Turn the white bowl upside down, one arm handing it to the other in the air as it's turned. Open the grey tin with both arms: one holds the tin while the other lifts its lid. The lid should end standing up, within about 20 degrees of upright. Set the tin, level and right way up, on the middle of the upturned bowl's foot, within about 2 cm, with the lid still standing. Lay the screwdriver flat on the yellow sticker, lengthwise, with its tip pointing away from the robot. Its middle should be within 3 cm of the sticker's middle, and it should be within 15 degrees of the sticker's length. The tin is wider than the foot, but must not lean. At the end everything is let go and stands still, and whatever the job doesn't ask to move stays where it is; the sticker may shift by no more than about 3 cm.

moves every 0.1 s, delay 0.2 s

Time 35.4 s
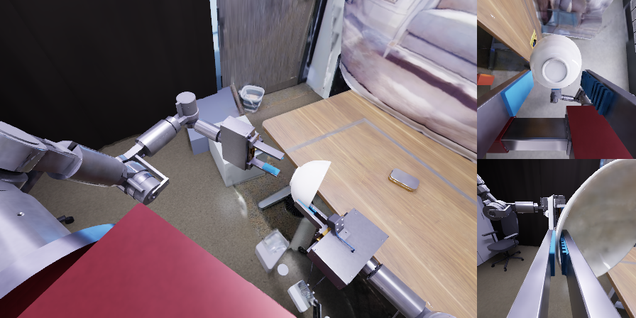C552 R538622315438501578578501562005e579628191 L530621340583500444501400500062e434612330 E534552

B497493480
B497493481
B497492481
B497492481
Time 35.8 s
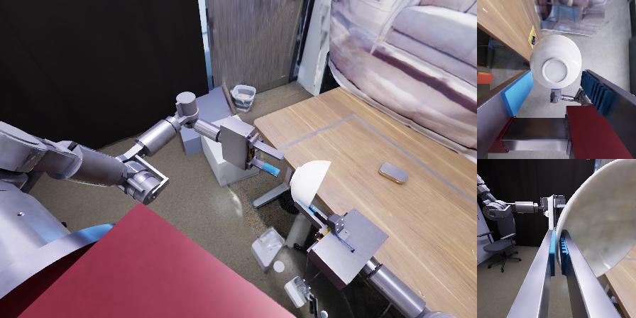C552 R538622315438501578578501562005e579628191 L530621340583500444501400500062e434612330 E534552

B497492480
B498493480
B498493480
B498493480
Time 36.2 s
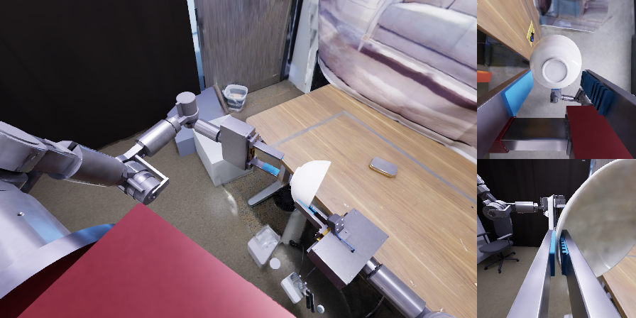C552 R538622315438501578578501562005e579628192 L530621340583500444501400500062e434612330 E534552

B497492480
B497492481
B497492481
B497493481
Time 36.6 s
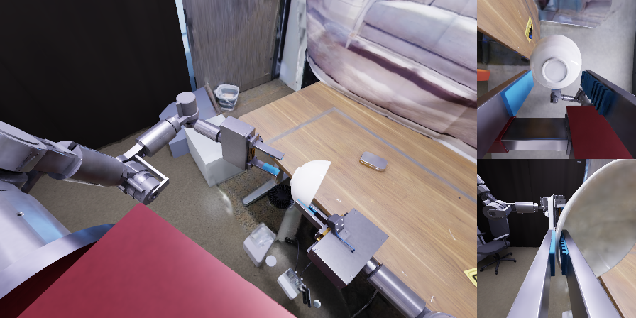C552 R538622315438501578578501562005e579628192 L530621340583500444501400500062e434612330 E534552

B497493480
B497493480
B497493480
B497493480
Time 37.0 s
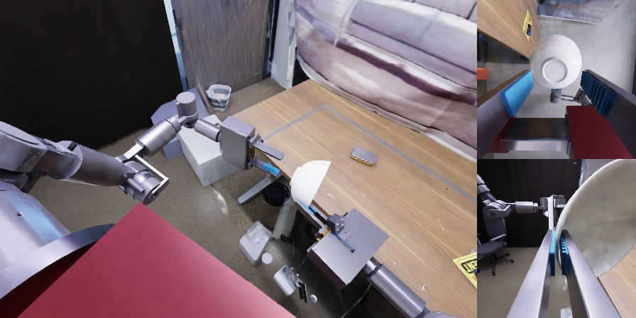C552 R538622315438501578578501562005e579628191 L530621340583500444501400500062e434612330 E534552

B497493481
B497493481
B497493481
B496493480
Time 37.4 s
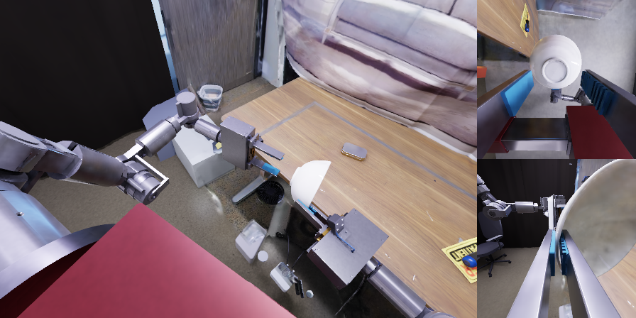C552 R538622315438501578578501562005e579628191 L530621340583500444501400500062e434612330 E534552

B496493480
B496492480
B496492480
B496492481
